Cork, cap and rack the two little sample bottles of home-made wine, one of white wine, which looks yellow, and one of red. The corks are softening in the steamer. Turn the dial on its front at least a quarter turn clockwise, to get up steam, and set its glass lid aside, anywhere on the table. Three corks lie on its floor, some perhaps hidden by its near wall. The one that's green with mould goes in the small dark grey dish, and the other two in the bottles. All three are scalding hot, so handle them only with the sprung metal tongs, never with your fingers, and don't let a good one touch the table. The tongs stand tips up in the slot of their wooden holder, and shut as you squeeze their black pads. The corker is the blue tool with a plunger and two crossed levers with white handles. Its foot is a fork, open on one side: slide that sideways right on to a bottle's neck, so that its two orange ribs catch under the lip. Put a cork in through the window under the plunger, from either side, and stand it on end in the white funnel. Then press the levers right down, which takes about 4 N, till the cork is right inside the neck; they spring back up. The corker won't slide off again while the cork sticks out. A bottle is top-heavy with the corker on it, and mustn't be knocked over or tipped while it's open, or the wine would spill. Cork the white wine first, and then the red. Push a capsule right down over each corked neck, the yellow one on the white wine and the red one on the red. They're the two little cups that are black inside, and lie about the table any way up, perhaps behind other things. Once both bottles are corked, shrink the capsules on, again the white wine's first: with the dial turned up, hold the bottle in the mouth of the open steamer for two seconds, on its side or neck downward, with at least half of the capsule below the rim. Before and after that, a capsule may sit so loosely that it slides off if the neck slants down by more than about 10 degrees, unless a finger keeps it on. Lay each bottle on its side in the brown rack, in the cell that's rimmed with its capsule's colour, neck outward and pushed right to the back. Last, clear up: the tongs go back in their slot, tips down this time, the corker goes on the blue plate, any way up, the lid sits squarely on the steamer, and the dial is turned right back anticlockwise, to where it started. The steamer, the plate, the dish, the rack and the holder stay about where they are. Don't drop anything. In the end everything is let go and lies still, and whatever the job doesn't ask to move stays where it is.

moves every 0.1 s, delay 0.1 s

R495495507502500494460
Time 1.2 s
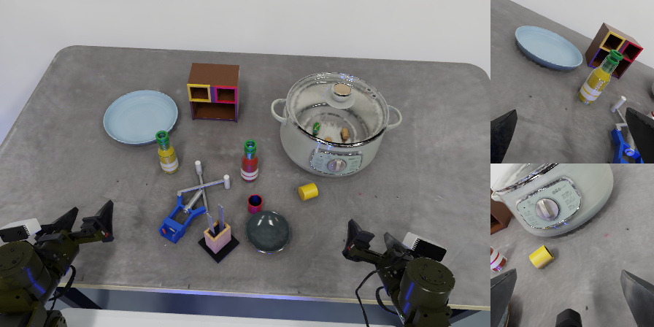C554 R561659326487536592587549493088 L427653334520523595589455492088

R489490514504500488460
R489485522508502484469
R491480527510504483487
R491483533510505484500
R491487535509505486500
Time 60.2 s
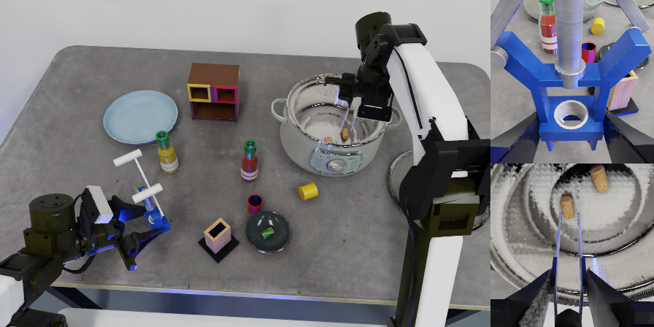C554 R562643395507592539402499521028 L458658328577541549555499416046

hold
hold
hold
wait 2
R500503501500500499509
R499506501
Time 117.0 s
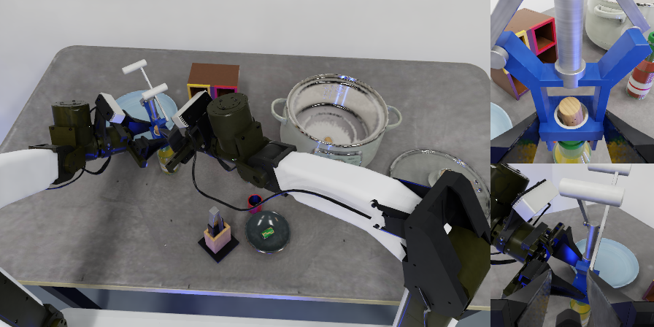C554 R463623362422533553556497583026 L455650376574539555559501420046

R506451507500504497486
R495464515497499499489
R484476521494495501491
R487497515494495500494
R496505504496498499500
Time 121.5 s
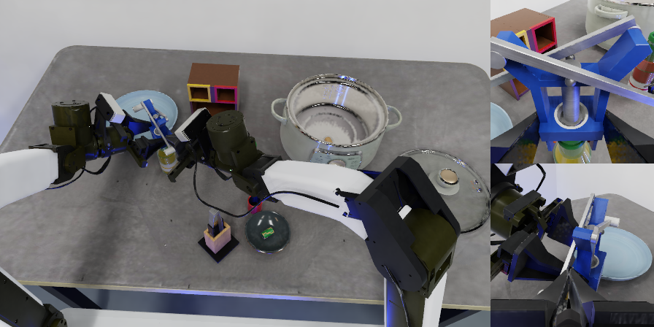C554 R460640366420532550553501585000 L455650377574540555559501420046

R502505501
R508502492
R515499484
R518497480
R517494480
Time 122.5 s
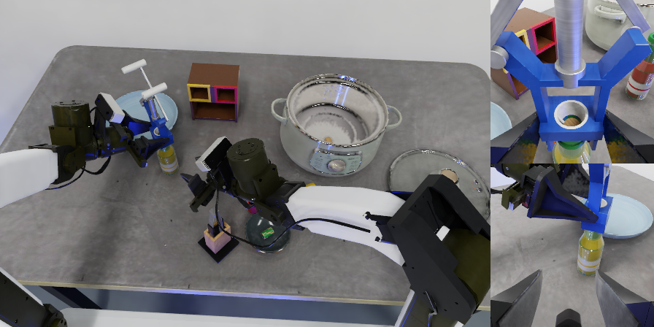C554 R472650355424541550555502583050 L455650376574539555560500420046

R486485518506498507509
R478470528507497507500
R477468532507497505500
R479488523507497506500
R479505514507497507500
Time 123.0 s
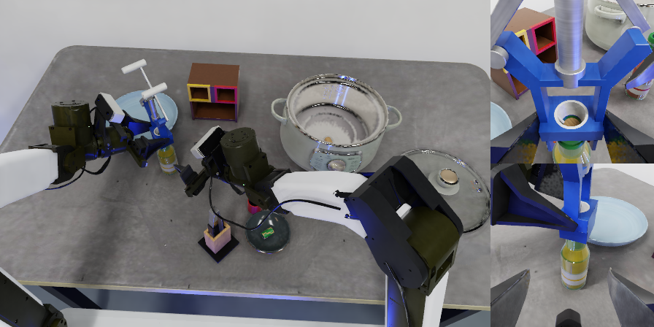C554 R467654367423539551555500583065 L455650376574539555560500420046

R480507509508497507500
R485497509508498510500
R489490508509499512500
R492490507507499512500
R493490505506499511500
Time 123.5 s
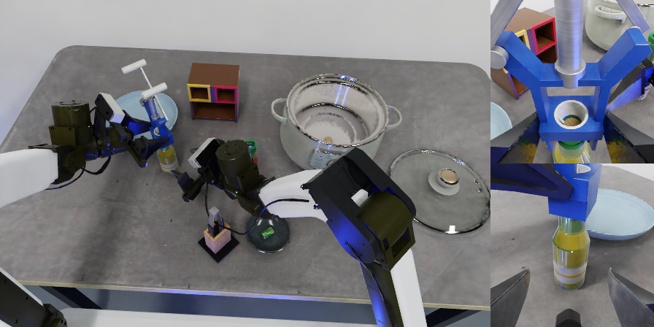C554 R464665370422534552555499583065 L455650376574539555560500420046

R493488503506498510500
R493486502505498509500
R493485502505498508500
R493486503505498508500
R494487503505498508500
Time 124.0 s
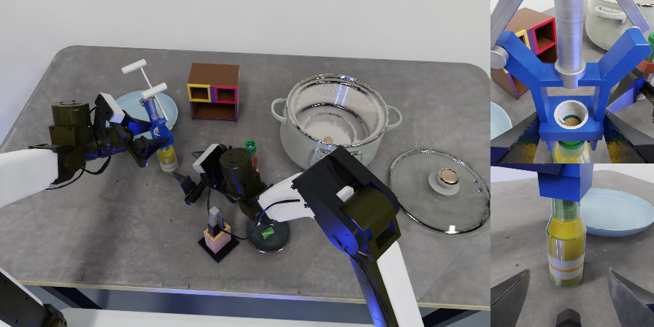C554 R464669371420530553556501583065 L455650376574539555560500420046

R494486503505499508500
R493481502505499507500
R493479501505498506500
R493479501505498506500
R493479501505498506500
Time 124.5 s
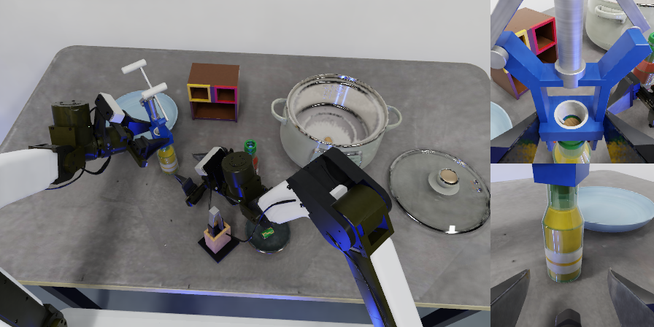C554 R464672372420528553556502583065 L455650376574539555560500420046

R493479500505498506500
R493479500505498506500
R495483500504499505500
R496488500502499503500
R498493500
R499497500
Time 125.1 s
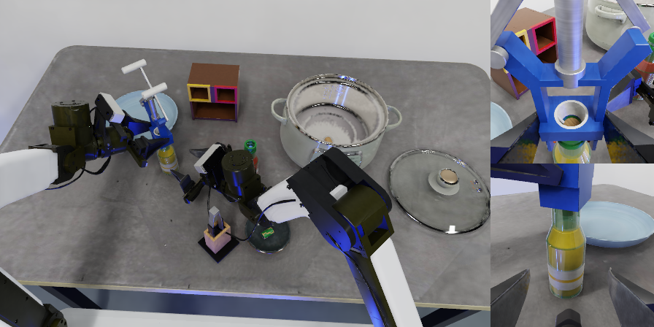C554 R462667372418522553555501584065 L455650376574539555560500420046

hold
hold
R491501505
R485503509
R485508509
R488511506
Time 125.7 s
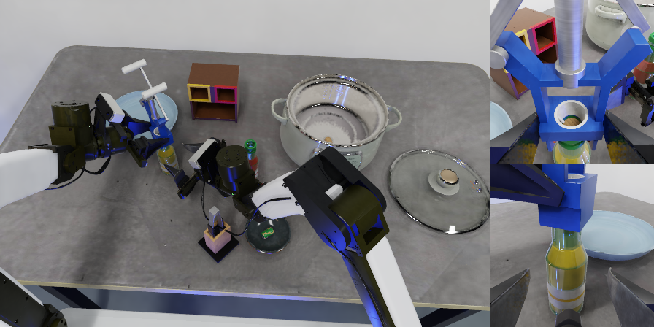C554 R458666374417520552553501585065 L455650376574539555560500420046

R491509506
R493507506
R495507505
R495508505
R495508505
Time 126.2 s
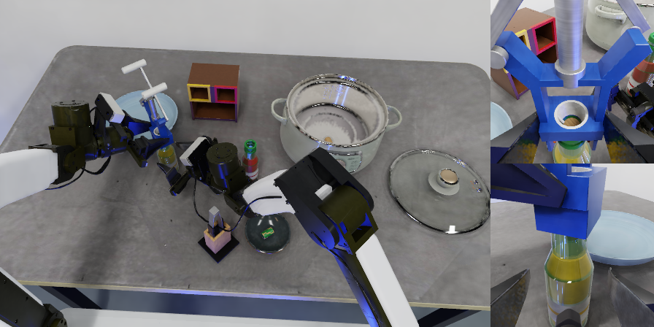C554 R454667377417520552553501585065 L455650376574539555560500420046

R495508505
R495507504
R498507502
R500506501
R501506501499501499492
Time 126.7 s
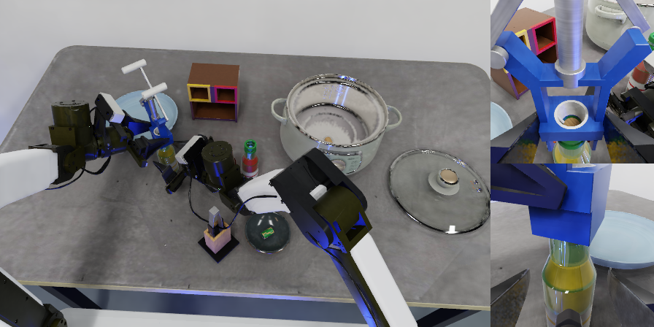C554 R452668378417520552553501585065 L455650376574539555560500420046

R501506501499501499492
R501506501499501499484
R501505501499501499484
R500504501499501499484
R500502501500501499484
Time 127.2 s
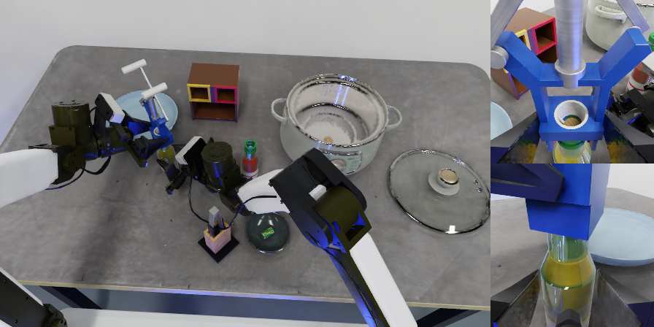C554 R452669378417521552554501584044 L455650377574539555560500420046

R501502501500500499484
R501502501500500500492
R501502501500500499492
R501501500500500499492
R501501500
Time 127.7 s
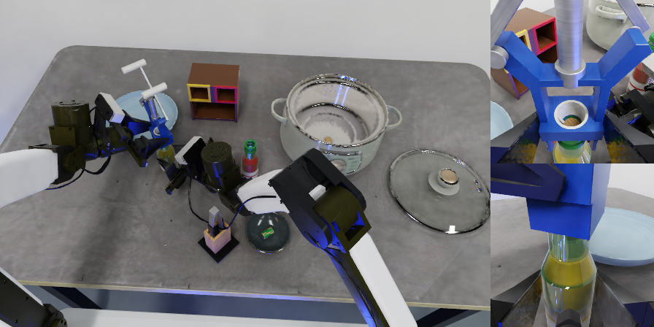C554 R452669378417521552554501584042 L455650377574539555560500420046

hold
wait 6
L502500501
L505499503
L506499504
L507499505
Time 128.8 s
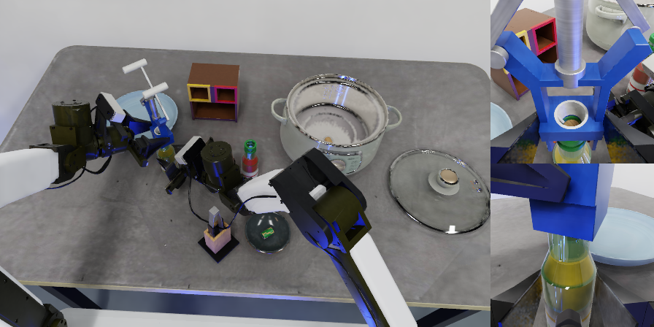C554 R452669378417522552554501584042 L456650377574539555560501420046

L507499506
L506499506
L506499506
L506499506
L505499506
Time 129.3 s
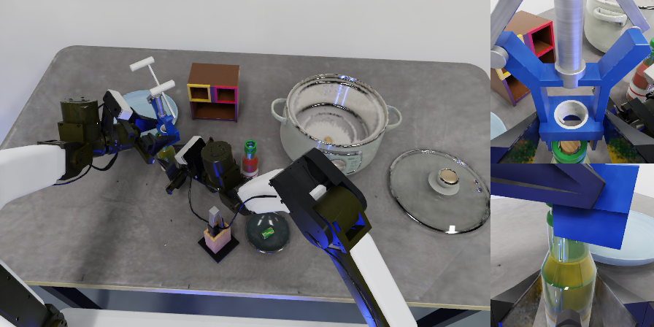C554 R452669378417522552554501584042 L459650379574539554559500419046

L504499507
L504499508
L504499508
L504498507
L504497508
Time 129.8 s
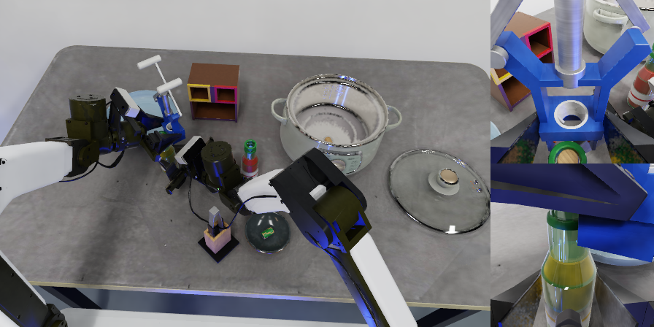C554 R452669378417522552554501584042 L462651380574541553559499419046

L504494509
L503493507503499500490
L501493505503499500490
L500492505503499500490
L499492505503499500490
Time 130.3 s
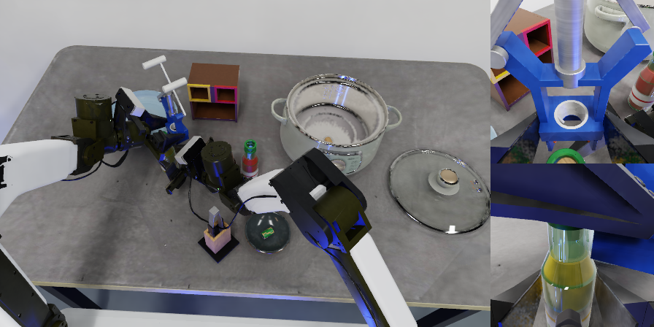C554 R452669378417522552554501584042 L463651381574541553559499419046

L499493505503500500490
L500492505503500500490
L500494503
L500497502
L500498501
L500498501
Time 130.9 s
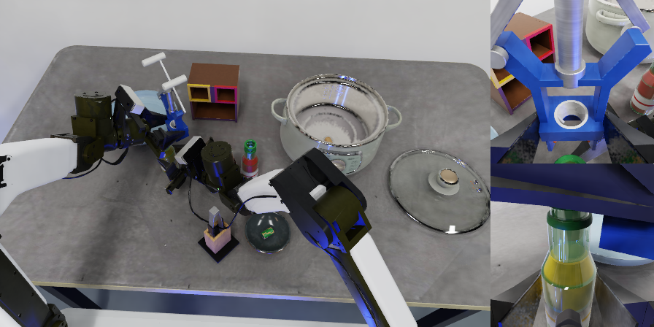C554 R452669378417522552554501584042 L463650382574540554559500419046

hold
hold
hold
R500501500500500500525
R500501500500500500525
R498498499500499501516
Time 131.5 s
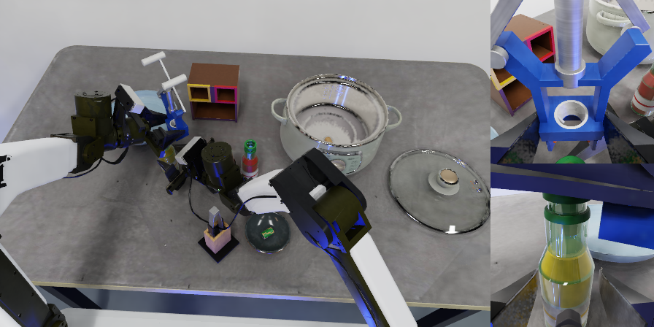C554 R453670379419523553555501583057 L463650382574540554559500419046

R496493498501498502500
R497494499
R497494499
R497495499
R498497499
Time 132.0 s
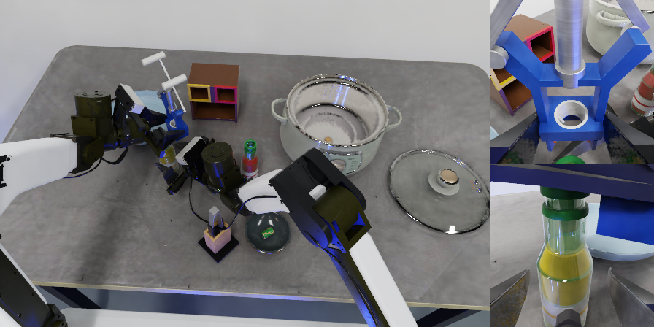C554 R452670379418522553555501584065 L463650382574540554559500419046

R499498499
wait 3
R512496493 L501493501
R525493485 L502485502
R527484482502499497492 L502481501
R523477482504497494492 L502483500
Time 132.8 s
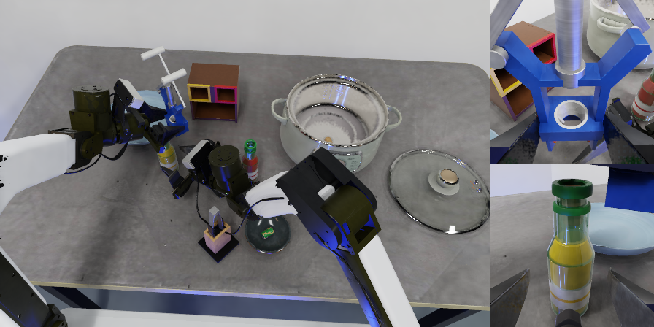C554 R459667374418523552554501584063 L464644383574539555559501419046

R514482486504497494486 L501491500
R508483486505494490490 L500498500
R505480484506492486495
R503482487505493488500
R503483485506493487500
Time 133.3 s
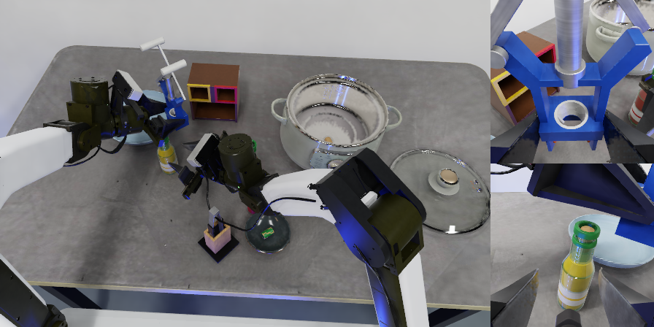C554 R462654367417529548546488588050 L464642383574540554559501419046

R504482482507491485500
R505473479510488484500
R506473479511487484500
R508480478510487483500
R508482477510486484500
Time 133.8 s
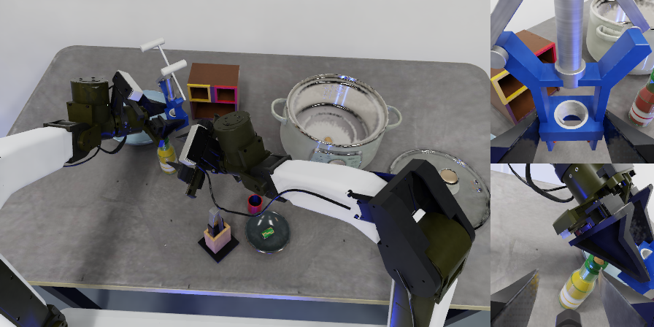C554 R463642359418541539527468591050 L464642383574540554559501419046

R509484477510486485500
R510484478510485486500
R511486478511485486500
R511486478511485486500
R511488479511484487500
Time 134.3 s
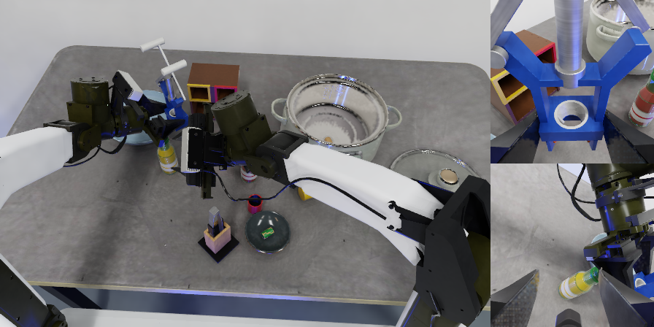C554 R466632350421554529498450587050 L464642383574540554559500419046

R512490479511484487500
R512492479511484488500
R512492480511484489500
R512493481511484489500
R512495481511483489500
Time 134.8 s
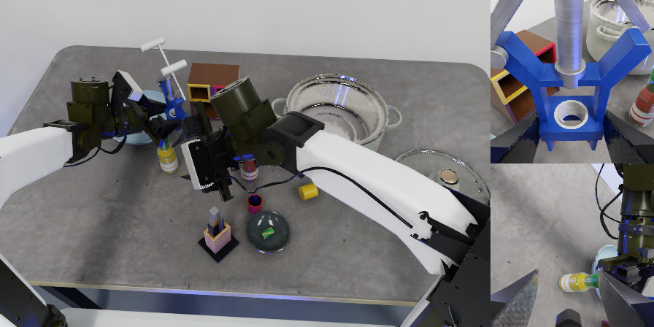C554 R470626341426564520468440573050 L464642383574540554559501419046

R512497482512483489500
R513498483512483489500
R513499484512484490500
R513500485512484490500
R513501486512484490500
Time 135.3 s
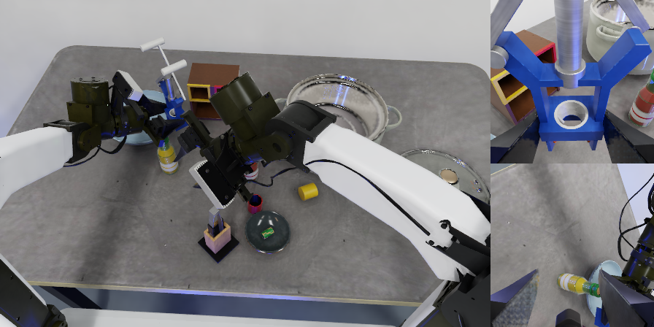C554 R474624333432572514441436549050 L464642383574540555559501419046

R513502487512483490500
R512504488512483490500
R512505488512483490500
R512507489512483490500
R512507490512484490500
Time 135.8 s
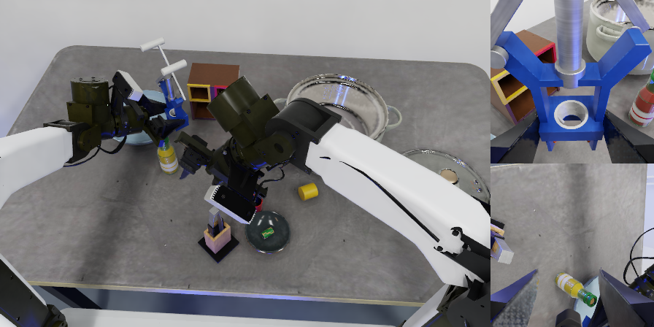C554 R478626327440580511423439519050 L464642383574540555559501419046

R511508491512484490500
R512509492512483490500
R512512493511483490500
R512514493511483489500
R511515493512484489500
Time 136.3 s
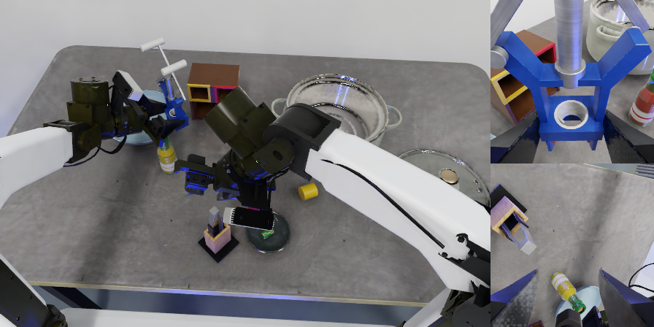C554 R482629324450586513414452484050 L464642383574540555559501419046

R511515494512484489500
R510515496512484489500
R510516497512484489500
R510517497511484489500
R509517499512484489500
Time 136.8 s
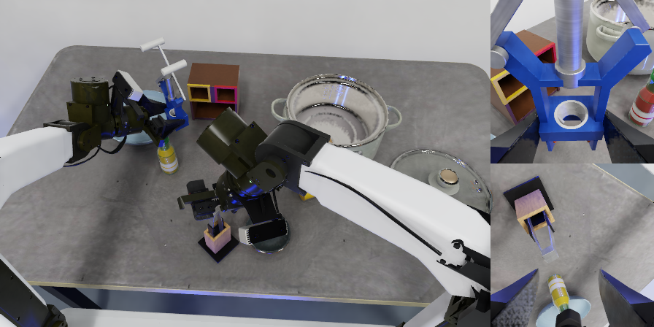C554 R485636322460590517414469458050 L464642383574540555559501419046

R509516500511485489500
R508514500510487490500
R507513500508489491500
R506511499506491492500
R506510500505492493500
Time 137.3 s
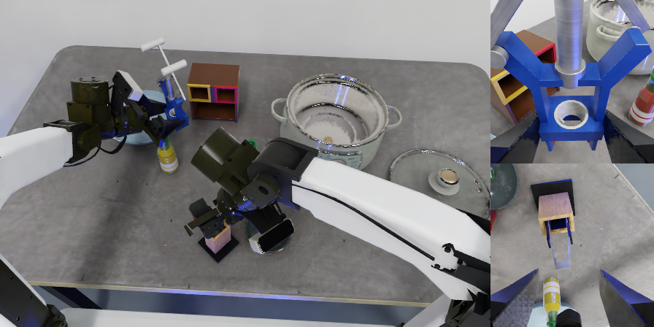C554 R487642322468592523422488438050 L464642383574540555559501419046

R506511500505493493500
R506511500505493493500
R506510500505494494500
R505507499503496496500
R505504499501498497500
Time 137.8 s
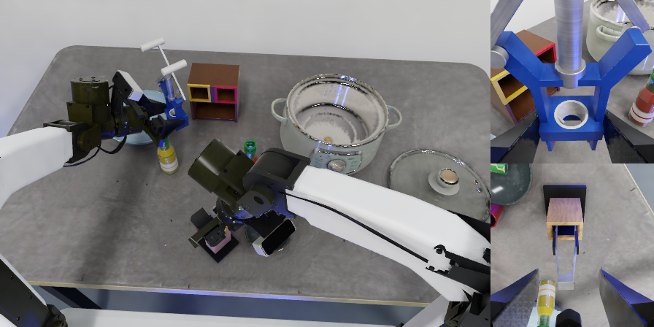C554 R488646322472592527429499430050 L464642383574540555559501419046

R505502499
R505502499
R505502499
R505502499
R505502499
R503501499
